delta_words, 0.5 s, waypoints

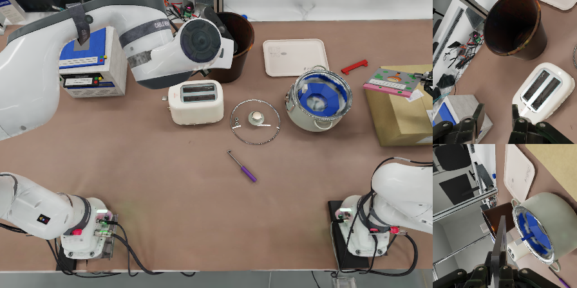R 698 766 531, -86 31 40, 9 87 -48, 10. L -79 623 512, -14 80 59, 62 53 -57, 35. Camera 1061, -1 94 35, 100 1 0

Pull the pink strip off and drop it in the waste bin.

R left 186 down 12 away 22 tipnear 8 ccw 14 tipleft 7 close 9 L right 122 down 24 near 89 tipaway 15 cw 31 tipleft 1 close 1
